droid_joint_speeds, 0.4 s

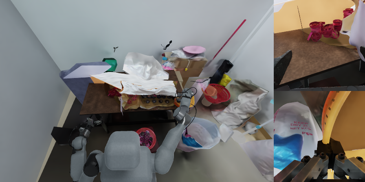R joints 39 55 -135 25 60 0 -66, 621 -611 62, 9 -23 -97, 91 -37 17, 3. L joints 97 -64 -72 -135 -38 32 25, 423 341 212, 95 -22 -24, -23 -97 -2, 100. Camera -77 -66 1216, 63 1 -78, 1 -100 -1

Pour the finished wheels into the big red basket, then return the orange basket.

[-0.04, -0.01, 0.07, -0.04, -0.04, 0.00, -0.01, 1.00, 0.00, 0.00, 0.00, 0.00, 0.00, 0.00, 0.00, 0.00]
